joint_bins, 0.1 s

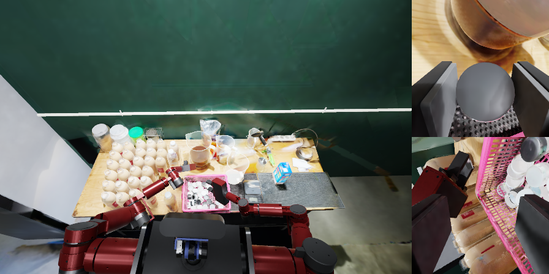R joints 149 -71 -15 91 -13 -31 8, 437 -45 176, 56 68 -48, -47 -21 -86, 46. L joints -121 -106 139 -51 0 44 -61, 607 100 100, 55 -35 -76, -1 -91 41, 36. Camera -64 -32 1269, 64 2 -77, 5 -100 1

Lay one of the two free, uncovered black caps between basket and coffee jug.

149 114 108 136 156 105 105 148 126 125 126 148 129 111 129 102
